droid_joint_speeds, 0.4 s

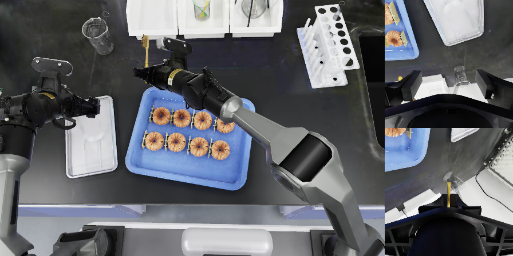R joints 47 128 -106 15 15 35, 432 173 166, 55 65 -53, -22 72 66, 4. L joints 8 73 -61 -4 52 18, 318 330 227, 53 2 -85, 13 99 10, 85. Camera 2 4 856, 36 7 -93, 2 -100 -7

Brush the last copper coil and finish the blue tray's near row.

[0.14, 0.18, -0.28, 0.00, 0.26, 0.22, 1.00, 0.21, -0.14, 0.08, 0.03, -0.03, -0.14, 0.00]
